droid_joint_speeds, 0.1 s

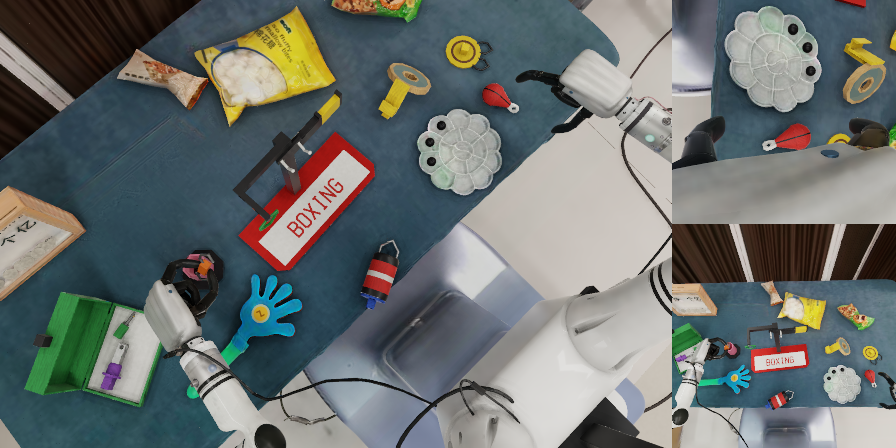R joints 1 -65 -1 -96 -94 86 -10, 286 -374 150, 35 41 -84, 91 4 40, 105, tips -2 71 141, -9 166 143, -18 69 92, -34 75 80, -51 77 69. L joints -19 -88 -36 -85 67 40 -3, 475 242 141, 27 -85 -45, 96 24 12, 14, tips -3 100 113, 16 116 144, 20 69 88, 37 74 78, 53 77 69. Camera 256 158 1052, 13 -14 -98, -69 -73 1

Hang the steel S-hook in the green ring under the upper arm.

[0.00, 0.00, 0.00, 0.00, 0.00, 0.00, 0.00, 0.00, 0.000, 0.000, 0.000, 0.000, 0.000, 0.000, 0.000, 0.000, 0.000, 0.000, 0.000, 0.000, 0.000, 0.000, 0.000, -0.01, -0.10, -0.01, 0.15, 0.77, -0.03, -1.14, 1.00, 0.000, 0.000, 0.000, 0.000, 0.000, 0.000, 0.000, 0.000, 0.000, 0.000, 0.000, 0.000, 0.000, 0.000, 0.000]
